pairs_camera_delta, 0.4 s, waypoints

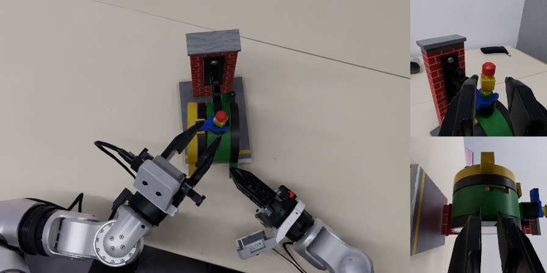R 47 57 757, -77 -63 11, 2 -19 -98, 14. L 1 -2 650, 62 -77 16, 79 60 -13, 25. Camera 848, 0 -20 -98

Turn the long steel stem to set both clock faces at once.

R: rotation rx=+0.0 ry=-0.1 rz=-0.1 grip=-14 | L: position x=+15 y=-21 z=+4 rotation rx=+0.1 ry=+0.0 rz=-0.2 grip=+1
